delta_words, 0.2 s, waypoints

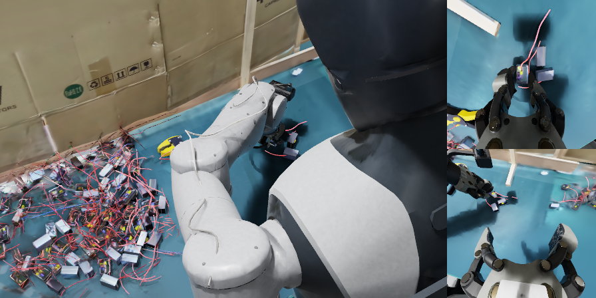R 358 1001 922, -56 60 58, 72 1 69, 121. L 133 1131 942, 20 90 38, 88 0 -47, 23. Camera 1171, 0 78 62, 100 0 0

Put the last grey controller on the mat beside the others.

L right 1 down 7 tipaway 0 close 23
